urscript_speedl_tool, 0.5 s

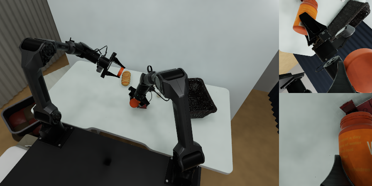R -18 759 663, -28 95 16, 72 32 -61, 54. L -100 575 720, 83 55 -8, 47 -60 65, 52. Camera 846, 0 72 70, 100 -1 0

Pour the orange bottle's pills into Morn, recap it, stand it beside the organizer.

speedl(in_tool([0.024, -0.008, -0.013, 0.02, -0.39, 0.17]), a=5) # right
rq_move(220) # right
speedl(in_tool([0.000, 0.000, 0.000, 0.00, 0.00, 0.00]), a=5) # left
rq_move(146) # left
